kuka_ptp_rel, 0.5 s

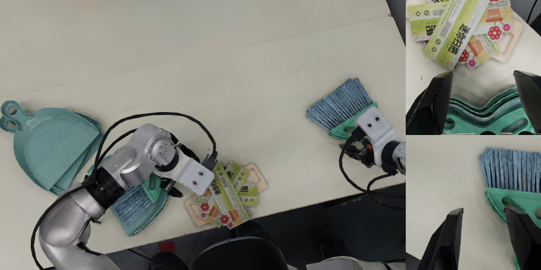R joints 22 -78 -32 -14 51 51 41, 239 -311 86, 53 28 -80, 45 -89 -2, 40. L joints -84 48 -76 -1 -20 6 -79, 234 32 77, -32 -28 -90, -67 75 0, 58. Camera 88 38 937, 26 -6 -96, -23 -97 0

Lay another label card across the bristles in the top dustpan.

R: PTP_REL {A1 -2.75, A2 -0.26, A3 4.49, A4 15.51, A5 -4.67, A6 -8.00, A7 5.98}
R: GRIP(40.3)
L: PTP_REL {A1 -6.04, A2 -7.08, A3 -6.76, A4 0.07, A5 1.06, A6 -2.52, A7 2.13}
L: GRIP(63.5)
